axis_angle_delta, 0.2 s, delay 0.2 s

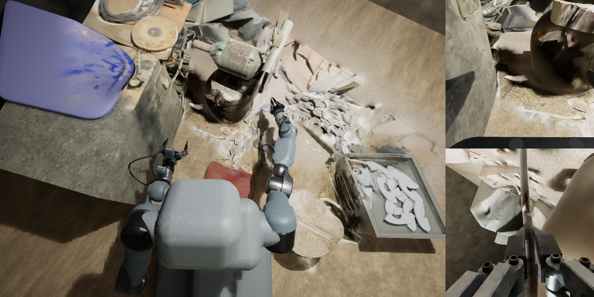R 759 -337 201, 92 20 -33, -35 79 -50, 9. L 414 208 361, 95 -15 -27, -16 -99 0, 101. Camera 40 -45 1421, 30 1 -96, 2 -100 -1

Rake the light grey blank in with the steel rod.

right position: -0.7 0.1 -2.1; rotation: 0.36 -0.92 -0.17 0.1; gripper: 0.0
